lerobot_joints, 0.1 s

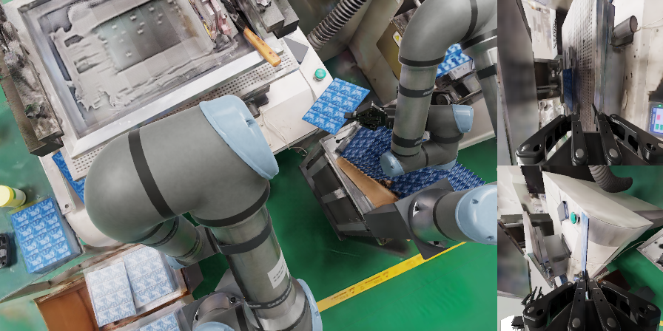R joints -99 -170 -139 82 141 62, 368 -284 -119, 54 71 -46, -44 -23 -87, 2. L joints -93 -134 -149 75 95 88, 482 173 50, 88 5 -47, -47 -2 -88, 27. Camera 183 153 858, 17 -8 -98, -42 -91 0
{"right_j1.pos": -98.7, "right_j2.pos": -169.8, "right_j3.pos": -139.3, "right_j4.pos": 82.1, "right_j5.pos": 141.4, "right_j6.pos": 62.0, "right_grip.pos": 3, "left_j1.pos": -92.6, "left_j2.pos": -133.7, "left_j3.pos": -149.4, "left_j4.pos": 75.4, "left_j5.pos": 94.9, "left_j6.pos": 87.5, "left_grip.pos": 31}

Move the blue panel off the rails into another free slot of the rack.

{"right_j1.pos": -97.0, "right_j2.pos": -169.4, "right_j3.pos": -140.8, "right_j4.pos": 85.0, "right_j5.pos": 140.3, "right_j6.pos": 64.2, "right_grip.pos": 0, "left_j1.pos": -92.6, "left_j2.pos": -133.7, "left_j3.pos": -149.4, "left_j4.pos": 75.4, "left_j5.pos": 94.9, "left_j6.pos": 87.5, "left_grip.pos": 31}
